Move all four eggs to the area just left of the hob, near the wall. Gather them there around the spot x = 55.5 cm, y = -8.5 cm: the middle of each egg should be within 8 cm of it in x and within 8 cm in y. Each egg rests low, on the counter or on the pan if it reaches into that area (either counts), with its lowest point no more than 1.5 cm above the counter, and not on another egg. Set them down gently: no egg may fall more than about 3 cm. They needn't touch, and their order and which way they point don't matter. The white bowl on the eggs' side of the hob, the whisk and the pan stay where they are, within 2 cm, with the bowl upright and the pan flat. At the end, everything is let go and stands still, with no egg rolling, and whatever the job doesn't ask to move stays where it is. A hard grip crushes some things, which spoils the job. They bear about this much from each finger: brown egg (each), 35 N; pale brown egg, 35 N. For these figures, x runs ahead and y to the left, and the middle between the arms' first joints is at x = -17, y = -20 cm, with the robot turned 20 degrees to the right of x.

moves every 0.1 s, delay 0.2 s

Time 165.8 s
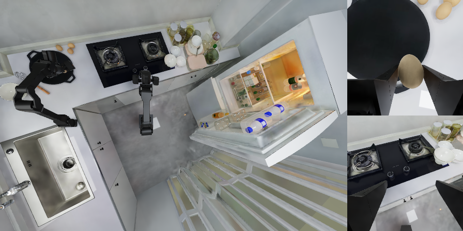C575 R498711345499566575600499503086 L339759362477590538587502550039

L519507560501514500500
L517515557501511500500
L510524546500506500500
L506527537500503500500
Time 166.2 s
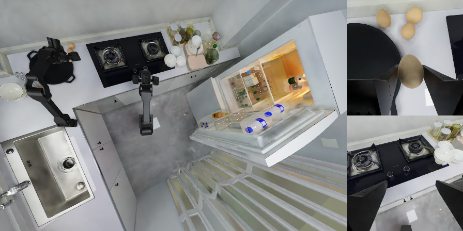C575 R498711345499566575600499503086 L347762386486589543596501529039

L502527524
L500525517
L499517510
L500511506
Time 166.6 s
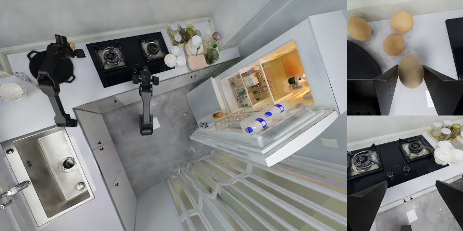C575 R498711345499566575600499503086 L349773399488590543597501525039

L499504502
L500502501
hold
hold
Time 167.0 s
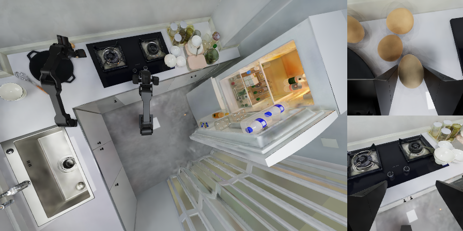C575 R498711345499566575600499503086 L348776401488589543597501525039

L500502499
L500502499
hold
L500500500500500500514
L500498500500500500513
L500499499500500500509
L500497501
L501491498
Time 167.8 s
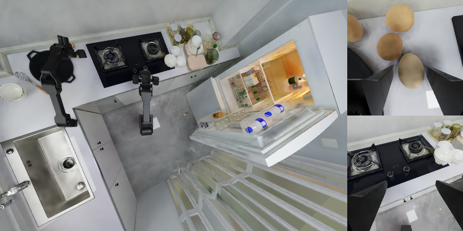C575 R498711345499566575600499503086 L348777401488590543597501525054

L501483496
L503470490
L504460486
L506451480504501500500
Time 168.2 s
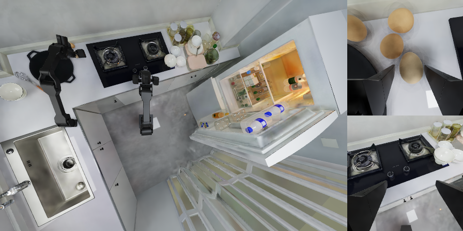C575 R498711345499566575600499503086 L349773400488590543597501524052

L506448477507502500500
L505455480507502499500
L505462483506501499500
L504474487503501500500
